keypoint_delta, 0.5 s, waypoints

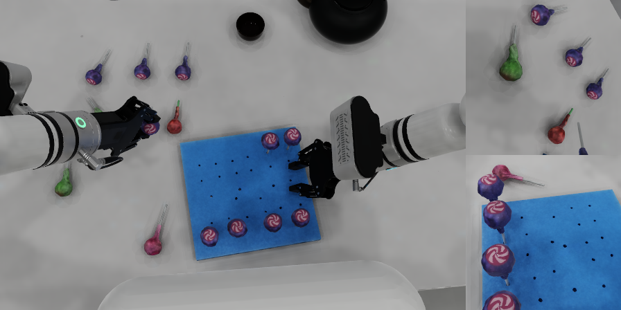R 102 750 223, -59 81 1, 1 -1 100, 31. L -124 659 274, 40 82 42, 55 -58 61, 22. Camera 774, 0 94 33, 100 0 0

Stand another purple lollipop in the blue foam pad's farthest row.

R502502499502502503502502494 L583498511503522452553485441
